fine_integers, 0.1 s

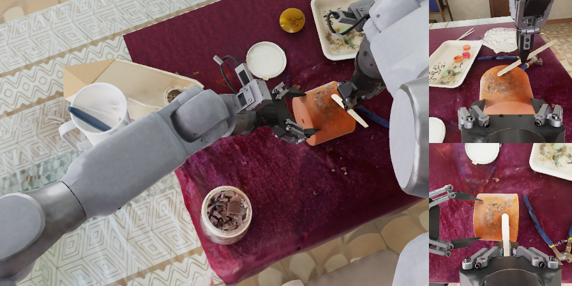R 415 -411 152, 0 0 -100, 2 -100 0, 10. L 449 -356 102, -5 -81 -59, -100 8 -3, 80. Camera 154 -20 1065, 30 -13 -94, -39 -92 0
41477,-41129,15205,31369,256,15,1041,44941,-35614,10199,15786,-17270,8279,7981

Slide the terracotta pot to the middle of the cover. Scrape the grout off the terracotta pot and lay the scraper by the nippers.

41887,-41087,14919,31360,257,-11,0,44140,-35112,8924,15902,-17420,7899,6856
